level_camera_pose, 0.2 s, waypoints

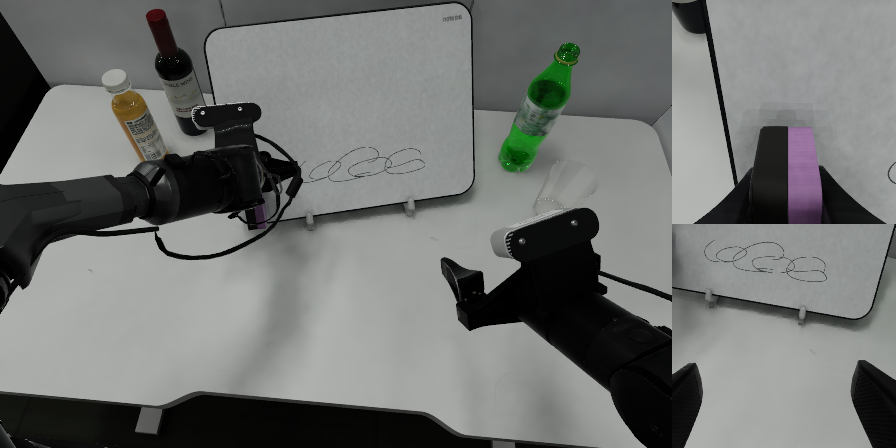R 159 447 230, -32 57 76, 92 0 39, 79. L -129 560 425, -9 78 62, 99 -1 15, 25. Camera 685, 0 86 52, 100 0 0
R540612307468557576592500539079 L468640356491578562599499515025

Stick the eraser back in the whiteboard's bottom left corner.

R540612307468557576592500539080 L466640358490577563599500516000
